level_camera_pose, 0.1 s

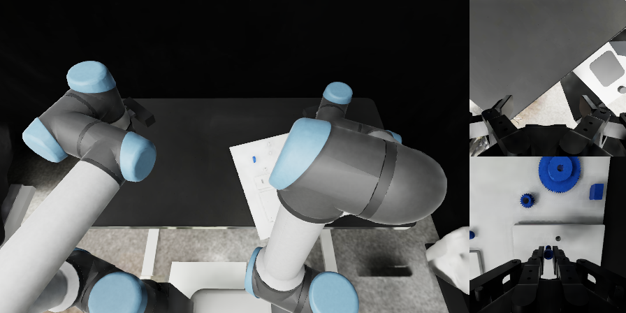R 285 868 586, 0 100 0, 96 0 28, 12. L -284 654 407, -2 100 -4, 75 -1 -66, 85. Camera 942, -1 84 54, 100 1 0
R571717397500600500596500528012 L429664352498600496575499434085

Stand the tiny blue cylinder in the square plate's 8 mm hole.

R552717373500600500596500528000
